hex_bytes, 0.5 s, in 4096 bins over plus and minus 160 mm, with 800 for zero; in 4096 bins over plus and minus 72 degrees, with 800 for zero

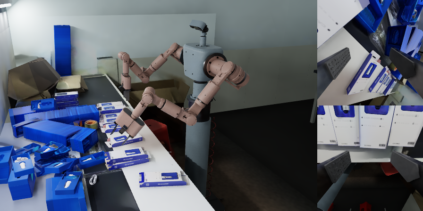R -258 736 2202, -3 100 -1, -34 0 94, 82. L -238 764 1539, -55 81 20, -76 -58 28, 82. Camera 874, 0 34 94, 100 0 0

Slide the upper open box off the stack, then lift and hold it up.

80080080080080080001481A72591480580280300C
